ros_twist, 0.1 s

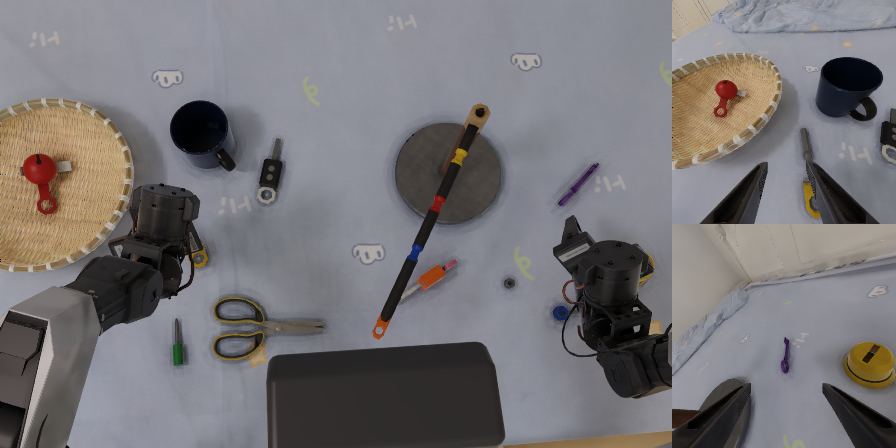R 331 -338 112, 71 -24 -67, -63 -64 -44, 71. L 394 273 105, 49 23 -84, 26 -96 -11, 37. Camera 168 32 1002, 23 -2 -97, -8 -100 0

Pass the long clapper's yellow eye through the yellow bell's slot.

right_twist: {linear: {x: -0.042, y: -0.082, z: -0.037}, angular: {x: -0.32, y: 0.27, z: -0.13}}
right_gripper: {position: 0.071}
left_twist: {linear: {x: 0.114, y: -0.033, z: -0.088}, angular: {x: 0.05, y: 0.07, z: 0.09}}
left_gripper: {position: 0.036}
